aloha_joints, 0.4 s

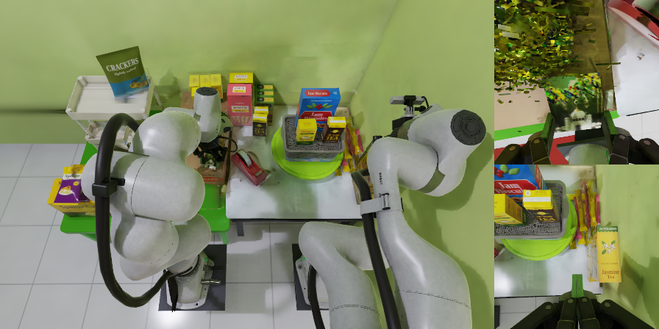R joints -9 -68 -19 -157 -9 117 -17, 294 -395 405, 47 0 -88, 0 -100 0, 0. L joints 28 -8 -40 -146 -3 126 8, 374 177 138, -23 8 -97, -26 -97 -2, 61. Camera -176 17 1143, 47 1 -88, 0 -100 -1
[0.481, -0.139, -0.698, -2.546, -0.059, 2.199, 0.136, 0.67, -0.165, -1.193, -0.326, -2.748, -0.153, 2.040, -0.292, 0.00]

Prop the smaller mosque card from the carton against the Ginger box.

[0.426, -0.224, -0.851, -2.433, -0.031, 2.040, -0.220, 0.51, -0.165, -1.193, -0.326, -2.748, -0.153, 2.040, -0.292, 0.00]
